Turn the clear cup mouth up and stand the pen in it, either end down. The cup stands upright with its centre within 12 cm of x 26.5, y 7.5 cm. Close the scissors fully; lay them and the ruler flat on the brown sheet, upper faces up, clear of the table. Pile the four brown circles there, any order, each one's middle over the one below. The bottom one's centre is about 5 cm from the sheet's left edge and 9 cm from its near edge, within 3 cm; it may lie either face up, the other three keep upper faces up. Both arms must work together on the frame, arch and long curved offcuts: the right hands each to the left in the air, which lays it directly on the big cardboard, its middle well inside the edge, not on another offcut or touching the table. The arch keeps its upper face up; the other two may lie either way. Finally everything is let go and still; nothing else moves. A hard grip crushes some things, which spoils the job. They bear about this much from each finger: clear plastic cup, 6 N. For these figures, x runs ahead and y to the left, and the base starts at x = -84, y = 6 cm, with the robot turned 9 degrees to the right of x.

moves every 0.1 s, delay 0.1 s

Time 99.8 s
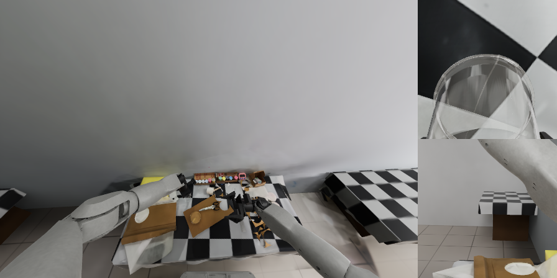C540 R520664309403480489489499599088e625640226 L457730356507600504558499419057e409613277 E500540

L495469504
L499466501502500497500
L502465498503501495500
L505472488505502490500
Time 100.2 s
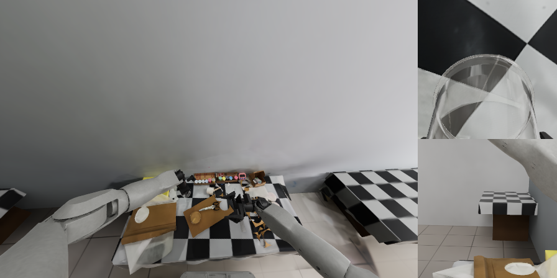C540 R520664309403480489489499599088e625640226 L458717356511599506558499418057e401608274 E500540

L506479482506503485500
L506483477506504483500
L504488471505504484500
L507487471505504484500
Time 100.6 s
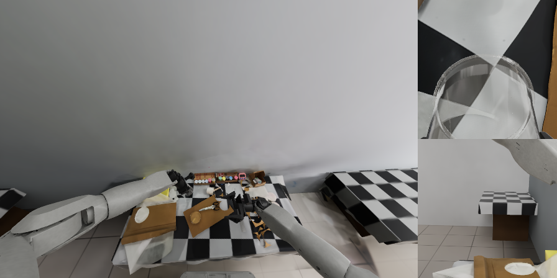C540 R520664309403480489489499599088e625640226 L462707351533593515553495415057e390604265 E500540

L509485472506504483500
L510482476506504483500
L509483476506505483500
L509483477506505483500
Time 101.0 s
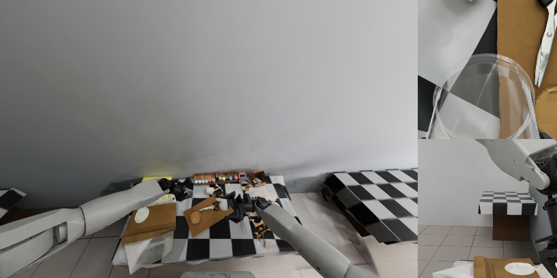C540 R520664309403480489489499599088e625640226 L468699341556580520545491411057e381601255 E500540

L509484475506504483500
L510485474505504484500
L510484474505504484500
L511483476506504483500
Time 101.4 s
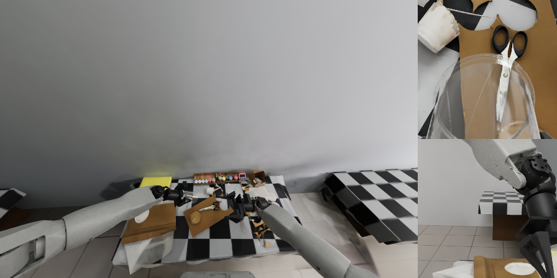C540 R520664309403480489489499599088e625640226 L473692332575563522537490408057e377600247 E500540

L511482477506504483500
L510484476506505483500
L511484475506505483500
L511483476506504483500
